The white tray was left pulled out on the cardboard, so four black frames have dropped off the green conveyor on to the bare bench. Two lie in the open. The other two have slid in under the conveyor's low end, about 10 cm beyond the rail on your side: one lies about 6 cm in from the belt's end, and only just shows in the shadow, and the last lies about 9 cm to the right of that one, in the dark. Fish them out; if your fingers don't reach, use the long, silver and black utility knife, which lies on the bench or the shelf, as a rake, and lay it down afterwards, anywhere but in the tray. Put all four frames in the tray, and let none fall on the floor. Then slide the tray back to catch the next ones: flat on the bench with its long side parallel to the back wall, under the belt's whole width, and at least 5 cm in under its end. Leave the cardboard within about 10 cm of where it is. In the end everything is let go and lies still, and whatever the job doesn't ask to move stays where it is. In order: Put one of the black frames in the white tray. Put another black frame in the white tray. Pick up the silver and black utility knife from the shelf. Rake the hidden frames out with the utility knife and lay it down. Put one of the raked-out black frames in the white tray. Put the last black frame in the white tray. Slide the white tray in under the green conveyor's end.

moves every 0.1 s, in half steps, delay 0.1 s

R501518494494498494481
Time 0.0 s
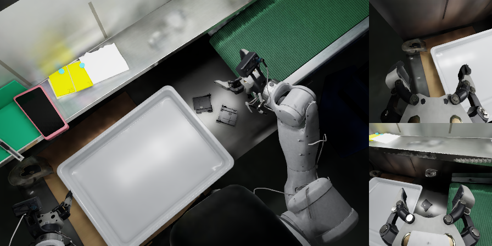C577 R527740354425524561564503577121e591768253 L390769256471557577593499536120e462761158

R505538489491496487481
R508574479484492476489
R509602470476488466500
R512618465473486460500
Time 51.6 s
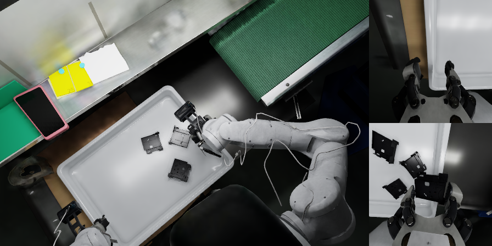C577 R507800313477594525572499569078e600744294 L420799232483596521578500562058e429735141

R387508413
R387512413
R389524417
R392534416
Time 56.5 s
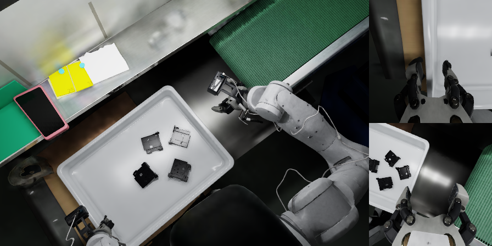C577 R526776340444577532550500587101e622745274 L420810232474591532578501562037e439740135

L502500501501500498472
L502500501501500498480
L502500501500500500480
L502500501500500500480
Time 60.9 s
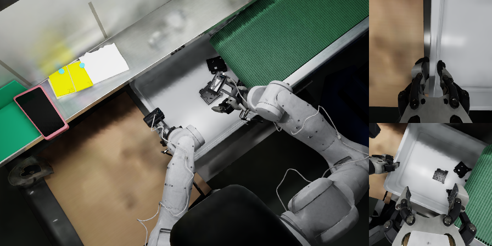C577 R526776340445577532549500587101e622744274 L481810314473591532576500565023e483751217

L497480498500502500540
L497458498503504499524
L477428488512506500510
L461408476516510501500
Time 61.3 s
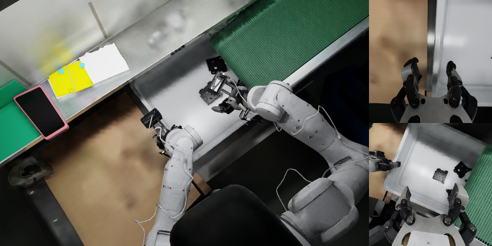C577 R526776340445577532549500587101e622744274 L478805312473591532576499565067e480753214

L439410457520512498500
L427416447523512498500e469540417
L429438448520510498500e484532419
L440456453518508497500
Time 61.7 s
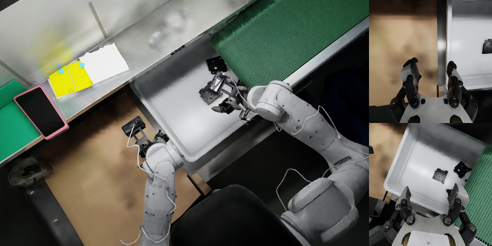C577 R526776340445577532549500587101e622744274 L465789304476585546581492557068e472759202

L456472465513506499500
L468480475507504500500
L490488489
L499494497
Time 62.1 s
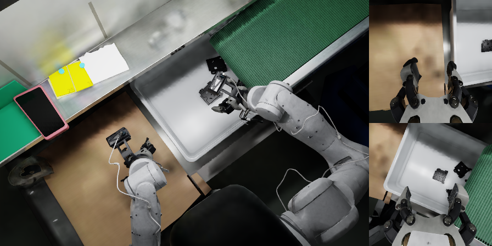C577 R526776340445577532549500587101e622744274 L456783297478582553583487554068e468762192

L506498501
L506498501
L506498501
L505498503
L503498502
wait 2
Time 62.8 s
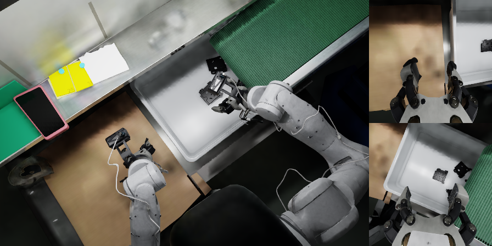C577 R526776340445577532549500587101e622744274 L456783297479582553584487553068e468762192

hold
hold
hold
hold
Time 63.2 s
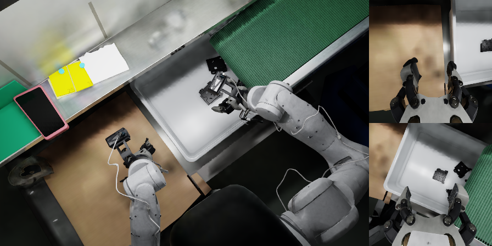C577 R526776340445577532549500587101e622744274 L456783297479582554584487553068e468762192

hold
hold
hold
hold
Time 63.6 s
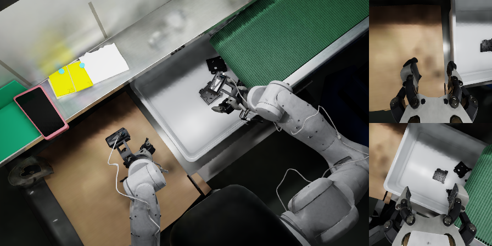C577 R526776340445577532549500587101e622744274 L456783297479582554584487553068e468762192

hold
hold
hold
hold
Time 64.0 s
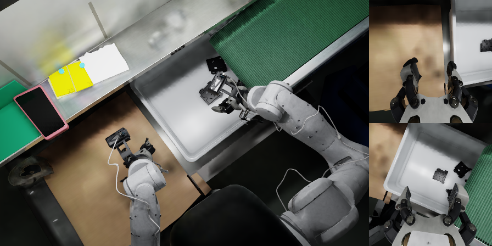C577 R526776340445577532549500587101e622744274 L456783297479582554584487553068e468762192

done
